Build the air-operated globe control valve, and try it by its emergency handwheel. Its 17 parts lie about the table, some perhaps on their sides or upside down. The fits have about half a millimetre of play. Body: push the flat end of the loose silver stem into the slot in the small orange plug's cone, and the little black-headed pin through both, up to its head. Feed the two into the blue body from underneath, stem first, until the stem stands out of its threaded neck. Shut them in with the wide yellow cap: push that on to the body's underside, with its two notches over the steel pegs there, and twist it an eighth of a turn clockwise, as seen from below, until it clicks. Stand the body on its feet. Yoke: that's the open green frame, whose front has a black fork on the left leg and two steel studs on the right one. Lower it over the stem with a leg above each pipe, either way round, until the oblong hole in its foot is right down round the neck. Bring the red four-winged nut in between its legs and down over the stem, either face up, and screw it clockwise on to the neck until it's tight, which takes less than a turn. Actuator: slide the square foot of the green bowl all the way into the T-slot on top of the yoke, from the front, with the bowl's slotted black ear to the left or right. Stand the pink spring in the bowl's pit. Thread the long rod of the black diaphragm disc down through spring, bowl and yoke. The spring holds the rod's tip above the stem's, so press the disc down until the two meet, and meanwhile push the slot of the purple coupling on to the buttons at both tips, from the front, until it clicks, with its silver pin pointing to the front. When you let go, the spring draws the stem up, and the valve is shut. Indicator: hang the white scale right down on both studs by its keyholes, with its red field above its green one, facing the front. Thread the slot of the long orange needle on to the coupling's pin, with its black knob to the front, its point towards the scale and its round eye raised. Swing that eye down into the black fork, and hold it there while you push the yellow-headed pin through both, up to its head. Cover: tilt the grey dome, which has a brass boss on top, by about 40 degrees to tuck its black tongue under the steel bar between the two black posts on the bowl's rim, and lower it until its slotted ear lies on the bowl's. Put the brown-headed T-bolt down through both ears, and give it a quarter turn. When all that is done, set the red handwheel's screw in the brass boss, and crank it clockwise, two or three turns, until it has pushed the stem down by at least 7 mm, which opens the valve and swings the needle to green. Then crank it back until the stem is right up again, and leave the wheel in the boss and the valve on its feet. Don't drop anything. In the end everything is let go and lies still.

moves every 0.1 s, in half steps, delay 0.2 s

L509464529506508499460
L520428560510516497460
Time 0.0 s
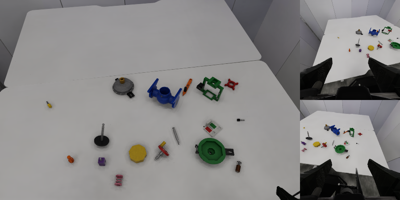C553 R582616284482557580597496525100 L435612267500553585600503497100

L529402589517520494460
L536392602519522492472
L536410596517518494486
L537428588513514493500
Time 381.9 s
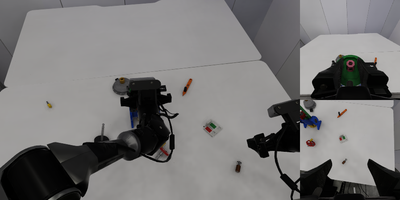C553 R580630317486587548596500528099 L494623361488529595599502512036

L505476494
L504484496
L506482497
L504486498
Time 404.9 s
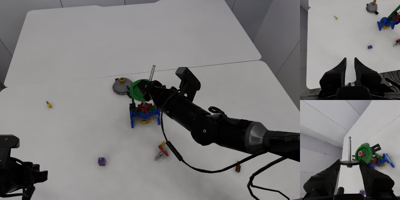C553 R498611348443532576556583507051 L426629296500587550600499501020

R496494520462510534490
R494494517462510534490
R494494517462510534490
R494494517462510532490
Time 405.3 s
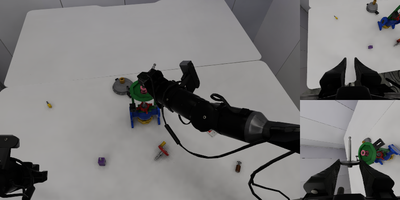C553 R497609351441536573536592484051 L426629296500587550600500501020

R494494515462510532490
R496494516462508532490
R497494514460508532490
R499496514460510532490
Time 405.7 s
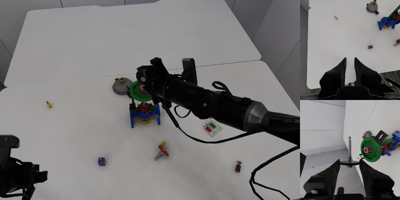C553 R495607354439539569518592464051 L426629296500587550600500501020

R499496514460510534490
R499496514458510534490
R499496512458510532490
R499496510459510530490
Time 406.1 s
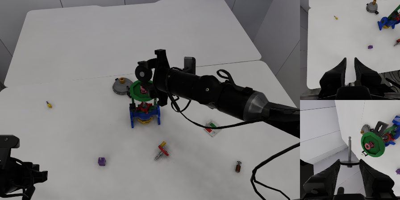C553 R494605357436542564499583445051 L426629296500587550600500501020

R501498510457510528490
R501500508459508526490
R501502506457508526490
R501502506457508526490
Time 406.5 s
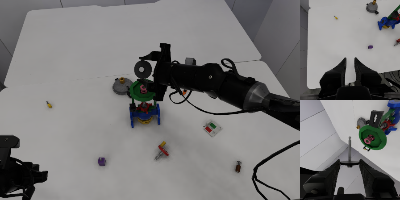C553 R494604359433545559483568429051 L426629296500587550600500501020

R500504504455508527490
R500504502453508527490
R500504500453508527490
R498504498453506527490
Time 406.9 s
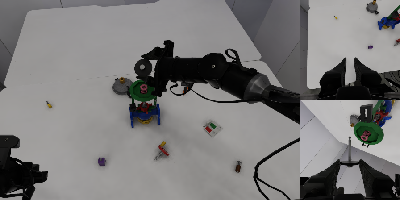C553 R494604360429548552472548417051 L426629296500587550600500501020

R498504498466504519490
R498502496479502512490
R500502496489500507490
R500500498493500505490
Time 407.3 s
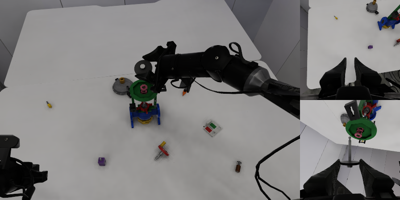C553 R494605360426550546466531411051 L426629296500587550600500501020

R500500498496500504490
hold
hold
R500502498481502510490
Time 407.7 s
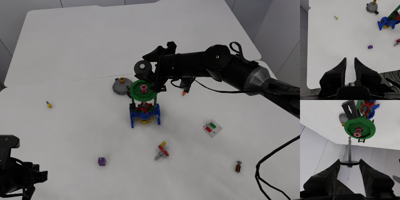C553 R494604360425549545465528411051 L426629296500587550600500501020

R500504498468502517490
R500502498460504522490
R498500496457504524490
R498498496470502517490
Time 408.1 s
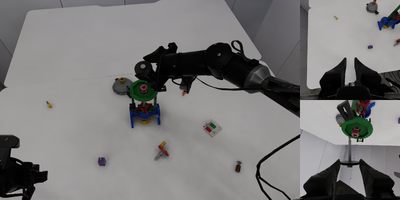C553 R494605360423550539462513408051 L426629296500587550600500501020

R498496498483502508490
R498496498494500503490
R498496500
hold
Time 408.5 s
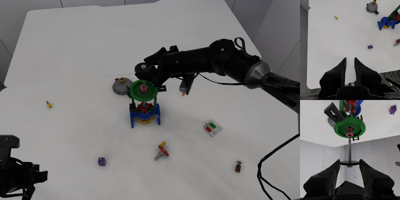C553 R494605360420549534460499408051 L426629296500587550600500501020

hold
hold
hold
hold
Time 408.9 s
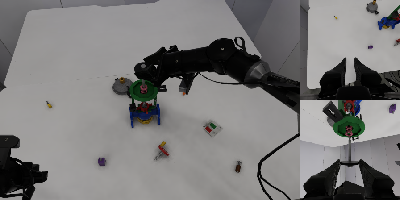C553 R494605360420549534460499408051 L426629296500587550600500501020

hold
R500506500502502500490
R498512498504504500490
R498512498
R498506500
R498496500
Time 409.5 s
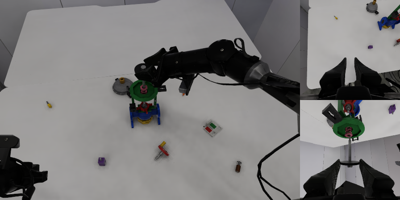C553 R494606360420549534460498408051 L426629296500587550600500501020

R496496498
R496496498
R498496498
R498496498
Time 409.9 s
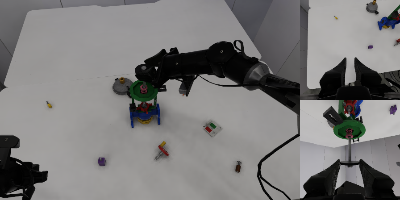C553 R495607360420549535459499409051 L426629296500587550600500501020

R498496498
R498496498
hold
hold
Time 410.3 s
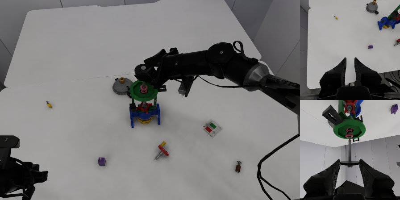C553 R494607360420548536459499409051 L426629296500587550600500501020

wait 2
R500502502
R500504502
R500508502
R500510502
R502512502
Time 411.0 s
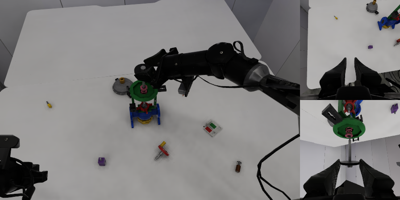C553 R494606360420548536459500409051 L426629296500587550600500501020

R502512502
R500512502
R500510502
R500508502
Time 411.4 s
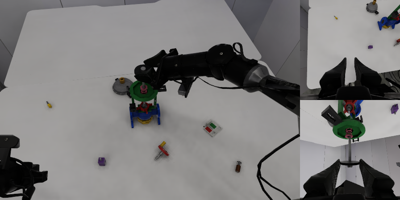C553 R494607359420548536459500409051 L426629296500587550600500501020

R500508502
R500508502
R500508502
R500508502
R500506502
R500504502
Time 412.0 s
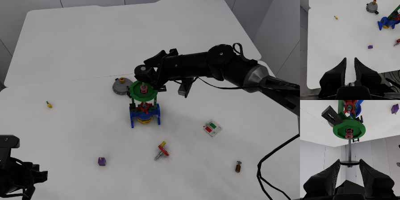C553 R494607360420548536459500409051 L426629296500587550600500501020

R502502500
hold
hold
hold
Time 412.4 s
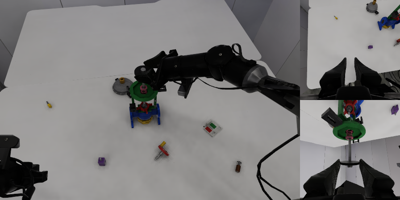C553 R494608360420548536459499409051 L426629296500587550600500501020

R500506500
R500512500
R500516500
R500514502
R500516502
R500518502
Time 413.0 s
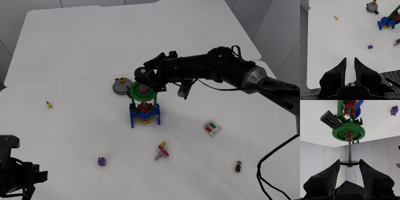C553 R494610359420548535459499409051 L426629296500587550600500501020

R502520502
R502516502
R500508502
hold
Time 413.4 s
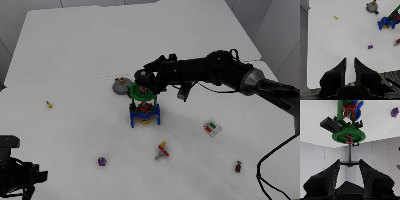C553 R494612359420548535459499409051 L426629296500587550600500501020

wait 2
R502504502
R502506504502502498490
R502506502
R502508502
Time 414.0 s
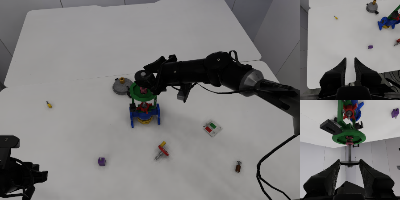C553 R494613360420548536459500409051 L426629296500587550600500501020

R500508500
R498508500
R500508500
R500508498
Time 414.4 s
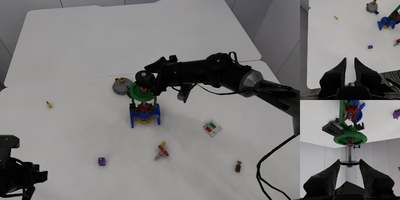C553 R494614360421548537458501409051 L426629296500587550600500501020

R500506498
R500504498
R500504500
hold
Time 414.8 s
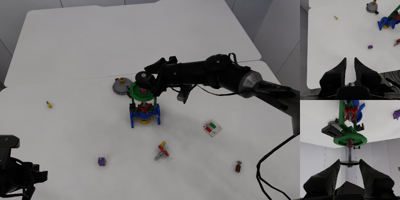C553 R494614360420548537458500409051 L426629296500587550600500501020

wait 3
R500508500
R500512500
R500516500
R500518500
R500514502
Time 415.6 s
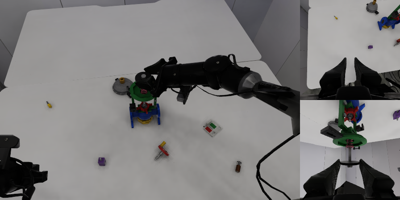C553 R494615360420548537459501409051 L426629296500587550600500501020

R500512502
R500510502
R500510500
R500510500
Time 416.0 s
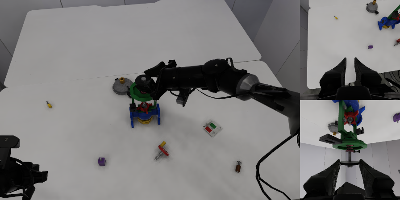C553 R494619360421549537458501409051 L426629296500587550600500501020

R500510500
R500512500
R500512500
R500512502
